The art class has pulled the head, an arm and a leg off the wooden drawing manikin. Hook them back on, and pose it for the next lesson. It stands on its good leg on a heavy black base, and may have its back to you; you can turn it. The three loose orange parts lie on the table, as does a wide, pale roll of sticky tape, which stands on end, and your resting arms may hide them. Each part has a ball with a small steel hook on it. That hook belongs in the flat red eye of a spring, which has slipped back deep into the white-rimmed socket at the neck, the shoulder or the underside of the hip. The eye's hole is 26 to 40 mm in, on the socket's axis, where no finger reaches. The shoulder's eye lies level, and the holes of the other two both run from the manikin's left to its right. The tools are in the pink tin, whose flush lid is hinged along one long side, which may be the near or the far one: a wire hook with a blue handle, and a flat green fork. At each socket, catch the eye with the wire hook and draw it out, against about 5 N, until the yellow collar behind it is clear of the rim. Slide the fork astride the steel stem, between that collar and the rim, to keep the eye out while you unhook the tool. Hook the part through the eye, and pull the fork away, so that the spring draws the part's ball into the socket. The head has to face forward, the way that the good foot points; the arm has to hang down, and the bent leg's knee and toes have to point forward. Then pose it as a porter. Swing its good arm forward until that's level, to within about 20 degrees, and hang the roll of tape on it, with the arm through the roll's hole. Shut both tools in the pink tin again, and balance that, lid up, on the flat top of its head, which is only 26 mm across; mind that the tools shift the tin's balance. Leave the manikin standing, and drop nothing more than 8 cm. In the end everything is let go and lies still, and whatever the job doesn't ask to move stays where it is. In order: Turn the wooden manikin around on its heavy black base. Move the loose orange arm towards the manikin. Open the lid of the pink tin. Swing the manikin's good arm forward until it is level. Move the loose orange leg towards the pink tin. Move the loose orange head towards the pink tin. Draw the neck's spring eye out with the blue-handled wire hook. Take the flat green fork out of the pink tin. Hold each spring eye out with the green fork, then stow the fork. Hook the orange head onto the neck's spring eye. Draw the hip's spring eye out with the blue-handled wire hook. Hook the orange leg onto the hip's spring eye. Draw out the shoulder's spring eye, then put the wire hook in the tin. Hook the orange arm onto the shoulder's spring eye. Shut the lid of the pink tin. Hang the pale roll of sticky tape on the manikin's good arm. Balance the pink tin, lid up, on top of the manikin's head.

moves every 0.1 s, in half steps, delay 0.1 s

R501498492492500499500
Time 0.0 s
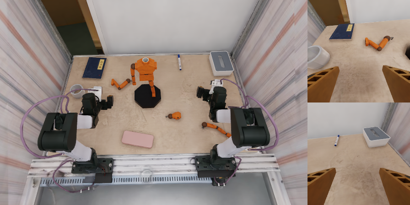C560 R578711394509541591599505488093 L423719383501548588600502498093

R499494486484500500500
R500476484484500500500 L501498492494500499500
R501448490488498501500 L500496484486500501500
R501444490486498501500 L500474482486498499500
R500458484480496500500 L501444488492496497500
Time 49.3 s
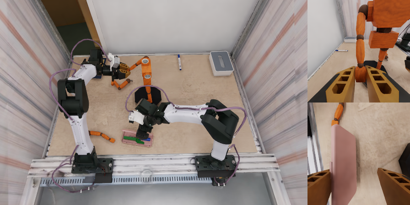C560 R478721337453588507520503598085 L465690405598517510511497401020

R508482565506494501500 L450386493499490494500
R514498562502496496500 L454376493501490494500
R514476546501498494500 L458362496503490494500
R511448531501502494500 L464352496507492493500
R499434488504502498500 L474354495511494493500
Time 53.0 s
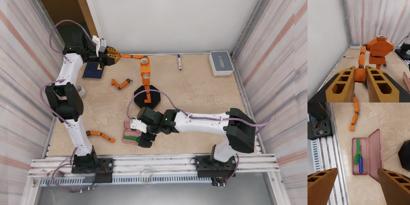C560 R481710322451587509519500598085 L456662406598513517517501402021

L504512498498500502520
L504516504497498506513
L490524517501490512500
L488522517501490512500
L490522517501490512500
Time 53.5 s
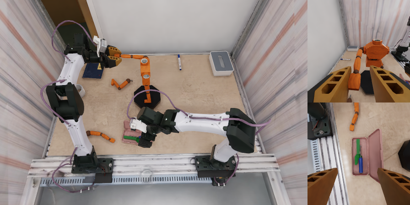C560 R481710322451587510519500598085 L459660403599509513513499401040

L481522512503492512500
L471520507505492511500
L468512503507494509500
L466508503504494504500
L462506502502496502500
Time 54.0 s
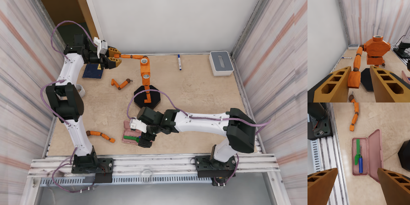C560 R481709322451587510519500598085 L458662403598513515514504401040

L459506504502496500500
L457506508502496500500
L459510510502496498500
L458524516502494500500
L456536522504492502500
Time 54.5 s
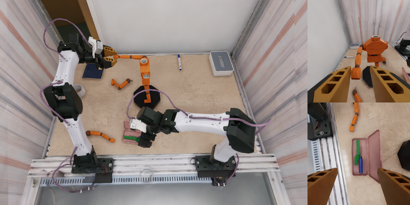C560 R481709322451586510519500598085 L453659401598514517515510402040

L459546526502488504500
L463554528497486506500
L474556524495484506500
L478536522501484510500
L476526520507482513500
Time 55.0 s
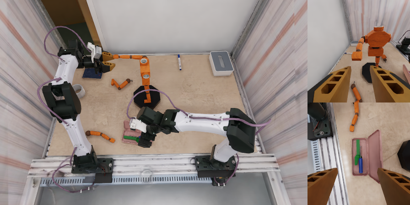C560 R481709322451586510519500598085 L449669402597516520520504402040

L476524524509480515500
L472544523502476518500
L469554527500472520500
L463568528500466522500
L459576530500462524500
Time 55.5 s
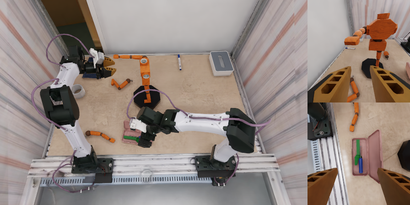C560 R481709322451587510519500598085 L448679400593524528529501404040

L453580529499462526500
L448578533499462526500
L449566531502464524500
L445566527500466524505
L440564522499466526505
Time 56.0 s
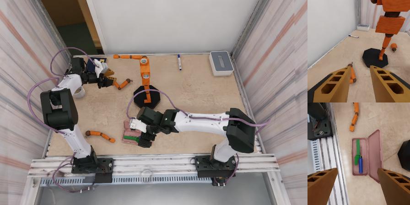C560 R481709322451587510519500598085 L445694398585536539542497409041

L440560520499470526500
L430562517495470528500
L424564517491470529500
L426558517491472527500
L435556524485470531500
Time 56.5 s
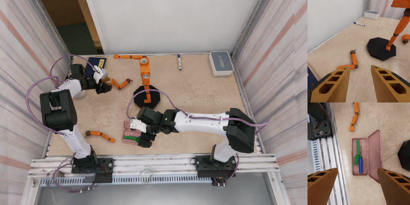C560 R481709322451587510519500598085 L437706397574549546554497416045

L447554531479470534500
L473552546474468536500
L498546560474466536500
L526548561477472530500
L529554551478474524500
